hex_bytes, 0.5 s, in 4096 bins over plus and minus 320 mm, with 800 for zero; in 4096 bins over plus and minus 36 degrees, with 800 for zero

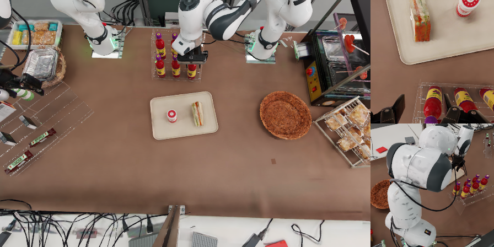R 50 803 580, 8 100 0, -100 8 5, 62. Camera 1042, 1 95 32, 100 -1 0

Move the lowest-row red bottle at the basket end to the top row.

6E38007CD77D7FC84F4BC
